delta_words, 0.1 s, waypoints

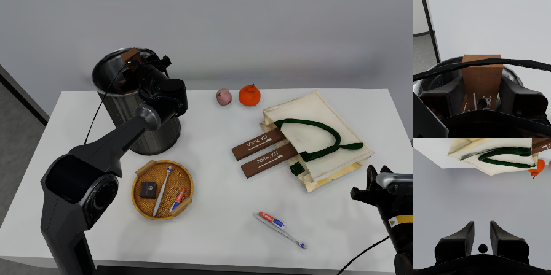R 343 580 262, 12 31 94, -99 -1 13, 22. L -231 490 557, -57 23 79, 80 -6 60, 44. Camera 851, -6 84 54, 100 8 0

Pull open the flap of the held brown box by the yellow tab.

R left 1 up 1 tipaway 0 open 1 L left 1 up 1 tipaway 0 close 1
